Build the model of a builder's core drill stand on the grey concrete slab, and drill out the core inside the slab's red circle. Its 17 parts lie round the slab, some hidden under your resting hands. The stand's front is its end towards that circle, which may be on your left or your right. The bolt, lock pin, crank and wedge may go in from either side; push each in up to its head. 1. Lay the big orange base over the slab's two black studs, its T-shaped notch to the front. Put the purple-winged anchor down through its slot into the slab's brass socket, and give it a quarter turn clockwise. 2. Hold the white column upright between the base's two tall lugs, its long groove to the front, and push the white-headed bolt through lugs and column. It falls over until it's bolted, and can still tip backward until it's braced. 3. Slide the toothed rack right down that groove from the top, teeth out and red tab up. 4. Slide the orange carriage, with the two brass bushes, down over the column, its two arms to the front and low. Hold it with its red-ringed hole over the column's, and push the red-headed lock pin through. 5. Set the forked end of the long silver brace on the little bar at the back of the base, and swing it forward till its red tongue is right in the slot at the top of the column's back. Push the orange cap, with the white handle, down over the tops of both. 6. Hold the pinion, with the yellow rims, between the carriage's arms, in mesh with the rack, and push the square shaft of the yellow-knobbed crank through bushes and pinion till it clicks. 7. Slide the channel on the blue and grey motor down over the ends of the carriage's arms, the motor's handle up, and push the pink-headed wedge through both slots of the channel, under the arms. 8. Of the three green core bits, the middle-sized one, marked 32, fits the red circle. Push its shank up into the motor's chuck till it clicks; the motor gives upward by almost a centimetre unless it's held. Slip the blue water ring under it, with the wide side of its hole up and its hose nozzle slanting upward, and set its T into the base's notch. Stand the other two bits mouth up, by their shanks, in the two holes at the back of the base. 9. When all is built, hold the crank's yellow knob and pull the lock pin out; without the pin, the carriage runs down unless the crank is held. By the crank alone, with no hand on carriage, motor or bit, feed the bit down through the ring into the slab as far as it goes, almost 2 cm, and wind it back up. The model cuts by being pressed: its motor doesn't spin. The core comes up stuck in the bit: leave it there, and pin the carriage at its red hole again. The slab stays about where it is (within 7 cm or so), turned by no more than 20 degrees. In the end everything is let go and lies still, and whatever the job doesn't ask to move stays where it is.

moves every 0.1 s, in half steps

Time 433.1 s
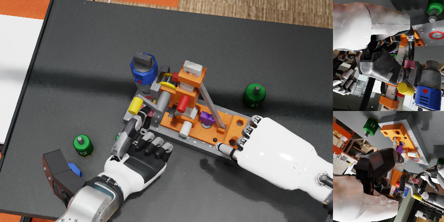C566 R526658303449576540426437525029e563610246 L494662323536482592484402487016e455645237

L502504500491500508500
Re500500500 L502504500493500505500e501500506
L500504498493500505500
L502506500491500508500
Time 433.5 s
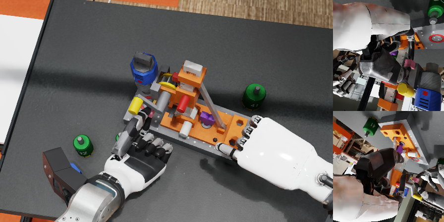C566 R526658303449576540426437525029e563610246 L494662323536487592487401491015e455645238

L502504500491500508500
Re500500500 L500504500493500507500e501500508
L500504498493500507500
L502506498491502508500
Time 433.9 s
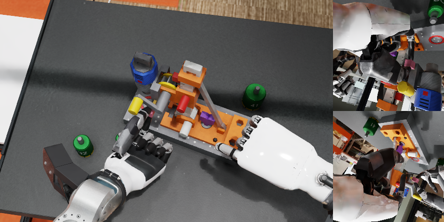C566 R526658303449576540426437525029e563610246 L494662323537491593490401495014e455645239

L500508498489502508500
L500508498491500508500
L500508498495500505500
L500508498
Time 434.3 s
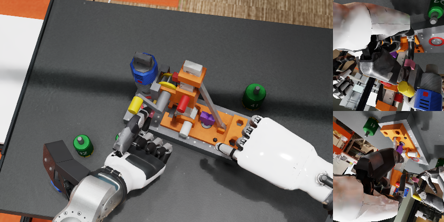C566 R526658303449576540426437525029e563610246 L494662323537495593493400498014e455645240

L500508500
L500506500
L500506498
L500506498
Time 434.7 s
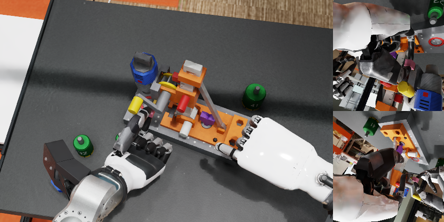C566 R526658303449576540426437525029e563610246 L494662323537496593494400498014e455645240

L500504498
L500504500
hold
hold
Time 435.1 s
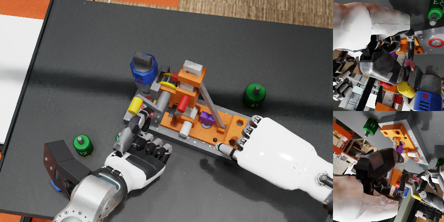C566 R526658303449576540426437525029e563610246 L494663323537496593494400498013e455644240

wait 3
L500500502
L503500504
L503500506
L503498508
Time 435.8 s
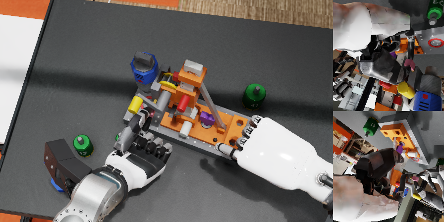C566 R526658303449576540426437525029e563610246 L495663323538497593494400499013e456644241

L503498506
L505498505
L505498505
L505498507
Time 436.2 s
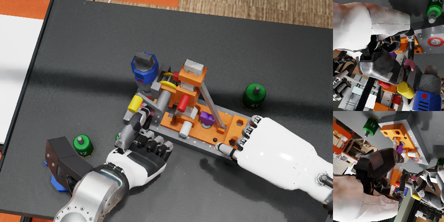C566 R526658303449576540426437525029e563610246 L495663324538497593495400499013e456644242

L505498507
L505498507
L505498503
L502498502
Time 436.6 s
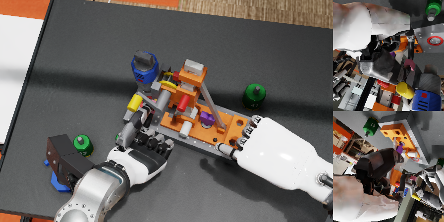C566 R526658303449576540426437525029e563610246 L495663325538497593495400499013e456644242

hold
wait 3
L502498502506500499500
L502498502512502498500
L502498500516502497500
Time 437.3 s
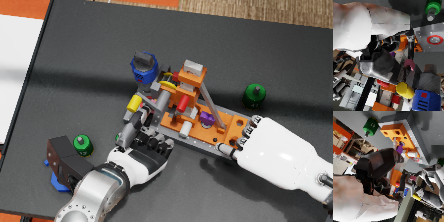C566 R526658303449576540426437525029e563610246 L495663325537493593493400496013e456644242

L502496500518502499500
L500496500518502501500
L500496500518504501500
L502496502512502502500
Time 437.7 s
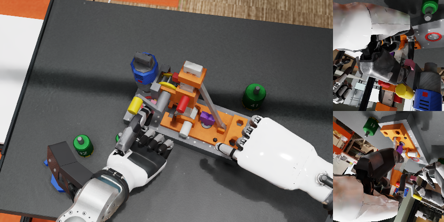C566 R526658303449576540426437525029e563610246 L495663325538485591492401487013e455644240

L503496504508502501500
L503496504
L502496502
L502496502
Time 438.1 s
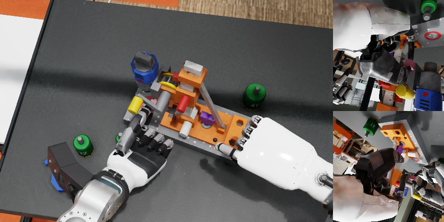C566 R526658303449576540426437525029e563610246 L495663325538483591492401485013e455644240

L502496502
L502496502
L502496502
L502496502
L502496502
L502496502
L502496502
L502496502
L502496502
L502496502
L502498500
L500500500500500500500
L500500500500500500518
L500500500500500500518
L500500500500500500508
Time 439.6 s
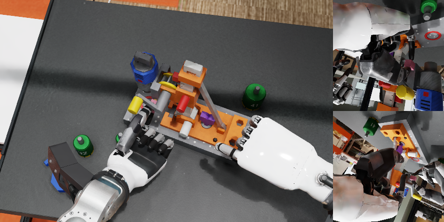C566 R526658303449576540426437525029e563610246 L495663325538483591492401485019e455645240

hold
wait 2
L497498494
L494498489
L493498485
